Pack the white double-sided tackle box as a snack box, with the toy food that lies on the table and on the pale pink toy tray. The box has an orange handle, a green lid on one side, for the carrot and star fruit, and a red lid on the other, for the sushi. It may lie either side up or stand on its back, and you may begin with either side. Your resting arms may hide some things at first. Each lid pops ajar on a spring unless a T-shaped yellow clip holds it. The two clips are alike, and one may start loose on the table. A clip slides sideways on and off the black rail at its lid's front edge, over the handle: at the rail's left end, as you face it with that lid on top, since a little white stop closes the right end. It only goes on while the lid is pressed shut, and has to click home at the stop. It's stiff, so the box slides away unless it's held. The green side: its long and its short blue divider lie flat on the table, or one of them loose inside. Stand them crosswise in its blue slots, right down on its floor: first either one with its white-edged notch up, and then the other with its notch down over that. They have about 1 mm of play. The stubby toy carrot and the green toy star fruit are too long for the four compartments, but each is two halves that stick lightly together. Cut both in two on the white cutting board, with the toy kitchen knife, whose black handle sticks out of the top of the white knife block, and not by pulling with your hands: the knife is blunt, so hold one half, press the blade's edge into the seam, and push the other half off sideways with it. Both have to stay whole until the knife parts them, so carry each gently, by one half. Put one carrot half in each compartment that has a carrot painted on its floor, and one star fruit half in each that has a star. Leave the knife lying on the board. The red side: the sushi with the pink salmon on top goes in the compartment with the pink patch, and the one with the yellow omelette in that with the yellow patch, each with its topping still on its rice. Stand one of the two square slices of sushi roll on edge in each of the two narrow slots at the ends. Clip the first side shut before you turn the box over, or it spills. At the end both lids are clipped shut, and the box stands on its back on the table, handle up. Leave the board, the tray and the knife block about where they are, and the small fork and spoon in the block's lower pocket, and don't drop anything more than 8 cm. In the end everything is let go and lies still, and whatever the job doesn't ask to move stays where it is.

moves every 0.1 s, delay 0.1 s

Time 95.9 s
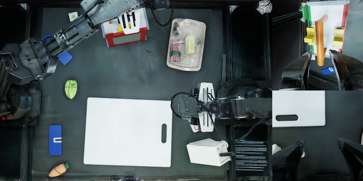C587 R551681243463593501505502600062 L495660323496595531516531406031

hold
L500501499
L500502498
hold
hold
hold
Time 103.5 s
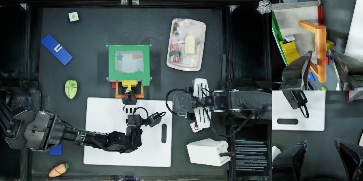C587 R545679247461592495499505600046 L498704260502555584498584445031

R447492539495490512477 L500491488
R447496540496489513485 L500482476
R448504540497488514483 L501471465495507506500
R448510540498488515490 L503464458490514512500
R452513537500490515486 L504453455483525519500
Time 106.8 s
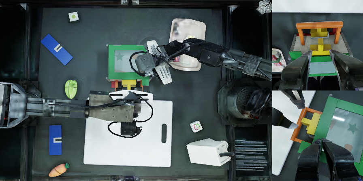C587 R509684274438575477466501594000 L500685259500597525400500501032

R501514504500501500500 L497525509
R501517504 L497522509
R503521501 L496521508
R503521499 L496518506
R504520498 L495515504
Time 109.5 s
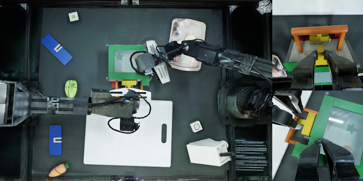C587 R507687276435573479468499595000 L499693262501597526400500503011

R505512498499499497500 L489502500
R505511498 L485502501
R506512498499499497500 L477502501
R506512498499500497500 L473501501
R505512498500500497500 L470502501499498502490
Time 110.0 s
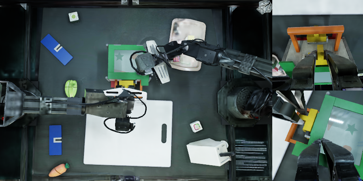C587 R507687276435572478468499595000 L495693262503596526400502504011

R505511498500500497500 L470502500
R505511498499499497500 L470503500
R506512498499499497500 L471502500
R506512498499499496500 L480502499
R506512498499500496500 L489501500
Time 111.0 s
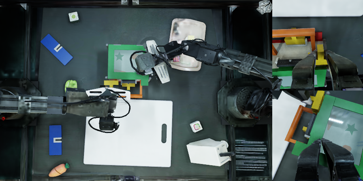C587 R507687276434572479468499595000 L482694263500597525400499502011

R505511498499500497500
R506512498499500497500
R506512497499499497500
R505511497499499497500
R505511497499499497500
R505511498499500497500
R506512497499500496500
R505511497499499497500
R505511497500499497500
R506512498500499497500
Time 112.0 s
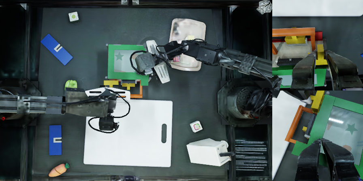C587 R507687276434572479468499595000 L482694263500597525400500502011

R505511498499499497500
R506512498499499497500
R505511497500499497500
R506512497499499497500
R505511498499500497500
R505502498499500497500 L489494499500502500490
R504492498499500497500 L477488499500503500490
R504485496500500496514 L477479475500511495490
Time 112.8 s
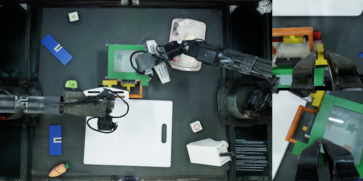C587 R508687276435573478468500595000 L480692263501597525400500502011

R501477494502499496505 L482476451500518490490
R501476479509495492505 L476480445499521489490
R501476463515491488500 L465486456498518490490
R502478449523488487509 L465510497500504497490
R504480447529489487508 L470531526501493504490
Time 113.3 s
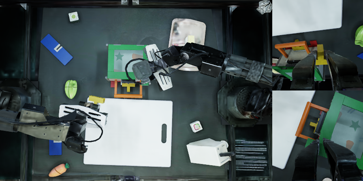C587 R510680269448584484465496594007 L467684246518596522404513524011

R508481450533491492511 L480549548502485510490
R512482453535492497508 L486557557502481512490
R517490467537495502510 L492555542502486510490
R522501480539497504507 L495550525501491507490
R517510505540500508507 L497539508500497504490
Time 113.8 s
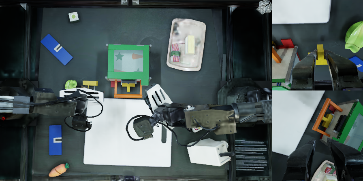C587 R516675249458588523456458580023 L460702264504596526400502505011

R511513524540502510500 L498530503
R505517538537502512500 L498518502
R503519542535500512500 L497511502
R501513526523498507500 L496507502
R500506510512496502500 L497506502
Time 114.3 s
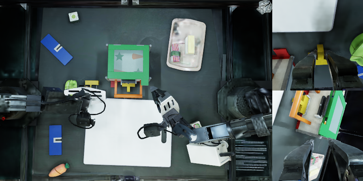C587 R521681260450557565471418549028 L460710265502597526400501504011

R500502501505497500500 L497506502
R500502499 L498506501
R500502498 L497505502
R500502498 L499503501
L499502501
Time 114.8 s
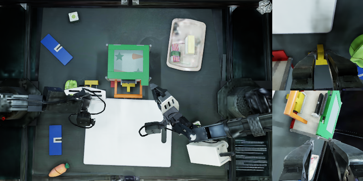C587 R521682262448552568470415543028 L460711265501597526400500504011

hold
hold
hold
hold
hold
R493507507 L500501500500500500519
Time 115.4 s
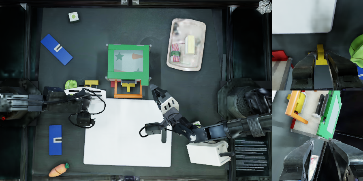C587 R521682261448551568470414542028 L460711265501597526400500503011

R486513514499499501500 L500501500500500500519
R482515519 L500500500500500500515
R483514523
R488507515
R492501508
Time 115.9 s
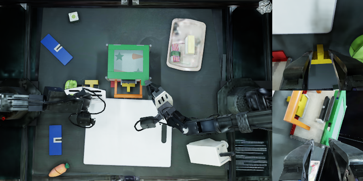C587 R516689267447552567469415542028 L460712265501597526400500503029

R495482505493501505494 L500483495
R496468506485502509494 L499467490
R497455513480504512494 L495447482496496490507
R498452517478505513500 L493435474493494480507
R497452522478506513500 L479443464489494478511
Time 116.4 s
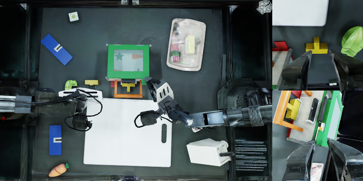C587 R515681269444558559476421556022 L458700262505597524400505499034

R497453526478508514500 L468456455487496479508
R497455531477509513500 L459474446485502484512
R496457533477509513500 L454487441484507488508
R497461535477510511500 L451499438484511495511
R497466536476510510500 L451505438485513499508
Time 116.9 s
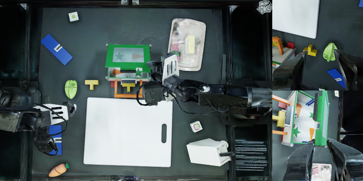C587 R516665281441568543494443582021 L440685239531595500405531495053

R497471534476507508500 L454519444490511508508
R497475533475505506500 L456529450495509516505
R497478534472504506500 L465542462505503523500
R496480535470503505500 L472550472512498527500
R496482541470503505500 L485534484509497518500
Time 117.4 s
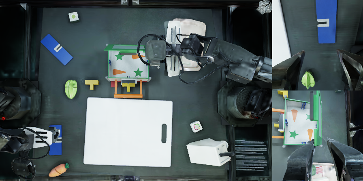C587 R517659293440577521500474597021 L423696221511599494401511502061

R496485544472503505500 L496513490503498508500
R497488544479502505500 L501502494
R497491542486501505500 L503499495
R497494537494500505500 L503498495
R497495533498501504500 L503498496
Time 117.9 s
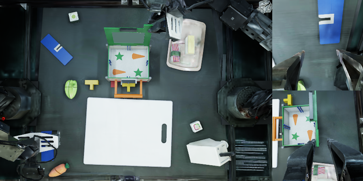C587 R517659310439579495503509600021 L420703218499600500400499500061

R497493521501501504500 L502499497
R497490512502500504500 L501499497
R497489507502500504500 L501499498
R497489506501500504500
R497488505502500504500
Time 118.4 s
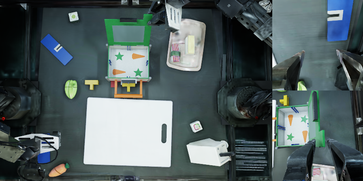C587 R517660315439579493503511599021 L421702217499600499400499500061

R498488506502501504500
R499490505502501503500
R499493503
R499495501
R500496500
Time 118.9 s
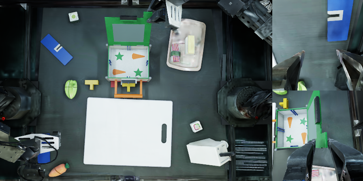C587 R516658317436577495503510599021 L421702217499600499400499500061

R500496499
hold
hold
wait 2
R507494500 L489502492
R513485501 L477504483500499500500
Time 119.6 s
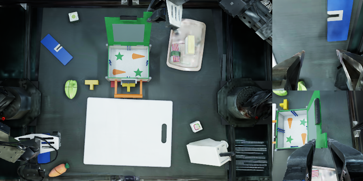C587 R516657317436577495503509600021 L420702217499600499400499500061

R517480501500500500505 L469505478500499499500
R519479502500500500505 L465507479
R512486501 L477506489
R505494501 L490504498
L498514504
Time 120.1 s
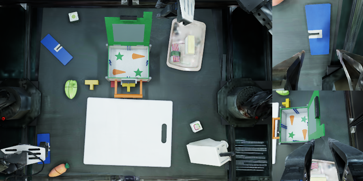C587 R523650317436576495503509600025 L409703208500600498400500499061

L499525505
R499502499 L499527504
R499502499 L499525504
R499502499 L499520506
L499516505
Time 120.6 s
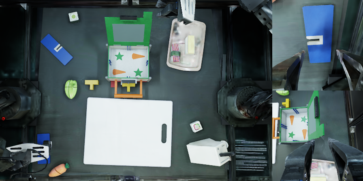C587 R523649317436576495503509600025 L409712208500600498400500498061

L499511506
L499506506
R499501499 L499503506
L498504506
L499504506
L499503505
L498504506
L499504506
L498504506
L498504506
L498504506502499501475
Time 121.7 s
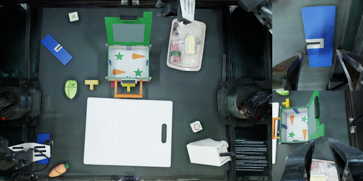C587 R523649317436576495503509600025 L409714208500600498400500498061

L499504506502499501475
L499503506501499500485
L499503506501500500487
L499503506501500500487
L499504506502500500487
L499504506
L500503506
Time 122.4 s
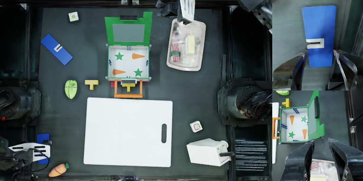C587 R523649317436576495503509600025 L409714208500600498400500498049

L500503506
L500503506
L499503506
L499503506
L499503505
L500504506
L499504506
L499503506
R497488481511493500500 L500491503
R493476462523486501500 L500479500
R488473437532476502500 L516467505495496496490
R487479423534471501500 L531460512489492492490
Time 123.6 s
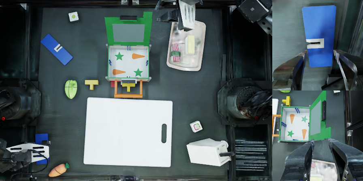C587 R521645310436577501493492599025 L409710208500600499400500497049

R488490419533468501500 L553461524486488486490
R488497418532467501500 L564463530486487483490
R488502418532465502500 L570465534490488480490
R487505417531464503500 L572464535493489479490
R487511420531464504500 L571464535497493480490
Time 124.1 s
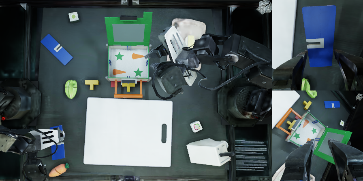C587 R513639273431573505448447567025 L433694218523596483404520481049

R488516422530463504500 L573463536500496480490
R490529433528466501500 L572463536503498482490
R492539443526470499500 L572462535505500482490
R495531469517482498500 L572463536508502483490
R498519488508492498500 L572463536509503483490
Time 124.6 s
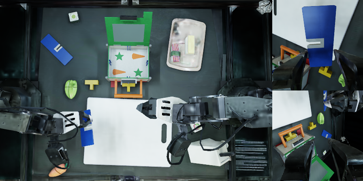C587 R508647241428570497430429508025 L464678233549586487413546480049

R500510502503499499500 L572462537511505483490
R500507504 L572461538512505483490
R500507505 L565464535512505485490
R500506504 L559467532512505486490
R501506503 L536477520508503491490
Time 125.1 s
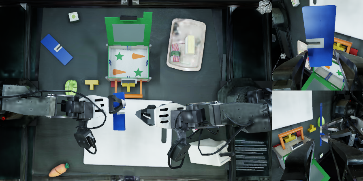C587 R507650239429570497430429502025 L496663249567574496426567500049

R500503502 L517486511503500495490
R500503502 L505492505501499497490
L502494504
L502494503
L502495503
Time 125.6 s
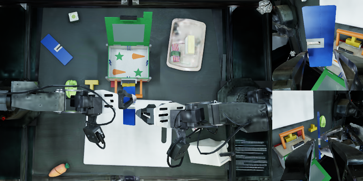C587 R507651240429571497429429501025 L500661251570572498428570503049

L501495503
L501496503
L500496502
L500496501
L500497500
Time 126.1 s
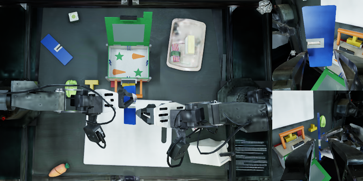C587 R507651240429571497429429501025 L500660251570571498429570502049

hold
hold
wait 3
R494505502501499500500
R489511506502498501500
R485514505
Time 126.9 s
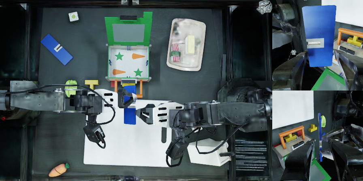C587 R506652240429571498429429500025 L500659251571571498429571502049

R485514502
R488512499
R490508499
R494504499
R497500499
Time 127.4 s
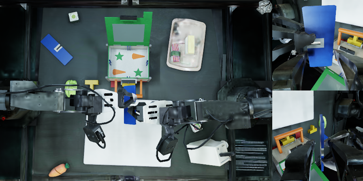C587 R501658242429571498429429499025 L500659251571571498429571502049

R498497500
R499497499
R499497499
R499496499
R499496499500500501475
R499497499500500501475
R499497500500500501487
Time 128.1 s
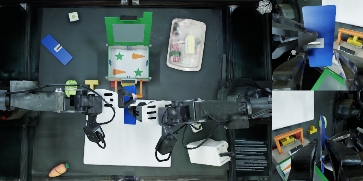C587 R501658242429570498430429499004 L500659251571571498429571502050

hold
hold
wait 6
L500500501500500500514
L499500500500500500513
L500501500500500500510
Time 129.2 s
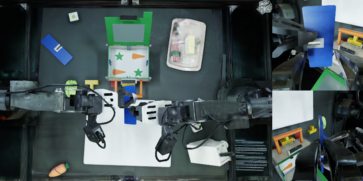C587 R501658242429570498430429499004 L500659251571571498429571502056

hold
hold
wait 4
L488489500
L476478501
L462489510500498505500
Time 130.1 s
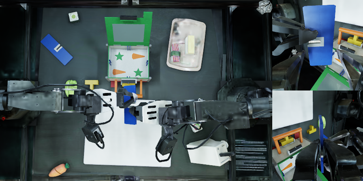C587 R501658242429570498430429499004 L498657252571570499430571502061

L454507521500495509500
L447530534499491514500
L442542542499488516500
R499507519501502489496 L440550545498485518500
R498513539503505478496 L439552545498484519500
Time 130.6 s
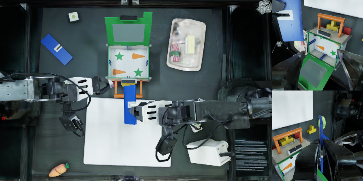C587 R500658242431572498428431498004 L476664265559581506420559491061

R498519562501506467496 L439551544497483519500
R498521572499506462496 L438552544495481520500
R499522576494503461496 L437551544493479521500
R500521574490501462496 L437552542491478522500
R501520561489499469496 L437552540488476523500
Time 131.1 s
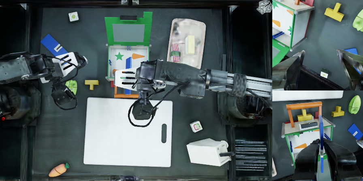C587 R499667269473596499404473504004 L453681284535593514414538465061

R502518549489498476496 L437552539486475523500
R500516524493497487496 L441548535485476521500
R500515505496497494496 L446543530484478519500
R499507497 L467527517489487512500
R500501495 L485513506494495506500
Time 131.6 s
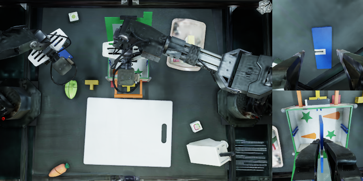C587 R499677285500599487400501505004 L429700301503600503427504432061

R501499495 L496505499498501502500
R501499496 L498503497
R501498496 L498502497
R501498496 L498503497
R501498496 L498503497
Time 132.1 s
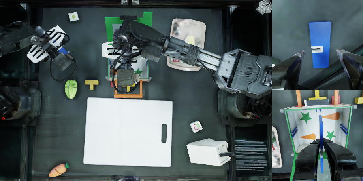C587 R499677285500599487400500504004 L427702302501600501428501430061

R501498496 L498502497
R501499498 L499502498
R501499499 L499502498
R501498499 L499501499
R501498500
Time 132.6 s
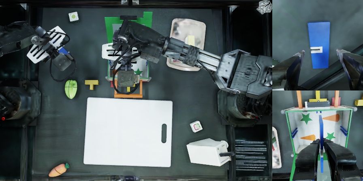C587 R499677284500599487400501503004 L427702302501600500428500431061

R501498500
R501498501
R500498501
R500498500
hold
hold
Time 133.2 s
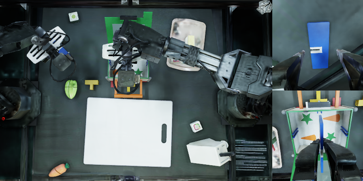C587 R499677284500599487400501503004 L427702302500600500428500431061

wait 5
R500502499
R500504498
R500505498499500501496
R499505497
R499506497
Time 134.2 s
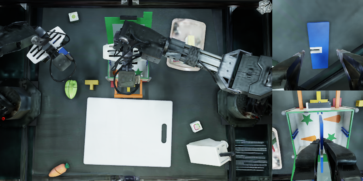C587 R499678284500599486400500503004 L427702302500600500428500431061

R500506499
R500508499
R499507499
R499506500
R500507500
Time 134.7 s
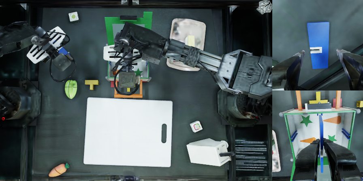C587 R499681283499599486400500504004 L427702302500600500428500431061

R500507500502500499496
R499507500504500499496
R499507499506500500496
R500508499506500500496
R500507500505501500496
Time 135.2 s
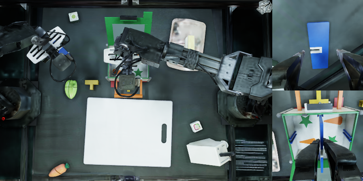C587 R499683283500600490400500503005 L427702302500600500428500431061

R500508501503501500496
R500508501
R500509500
R500507500
R500508501
